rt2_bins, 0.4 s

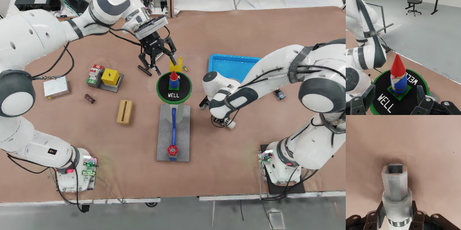R 193 -275 21, -29 -37 -88, 79 -62 0, 40. L 271 33 426, -67 -48 -56, -59 81 1, 66. Camera -194 11 1120, 37 1 -93, -3 -100 -2

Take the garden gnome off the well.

0 133 133 158 141 128 136 254 112 116 114 128 127 129 53
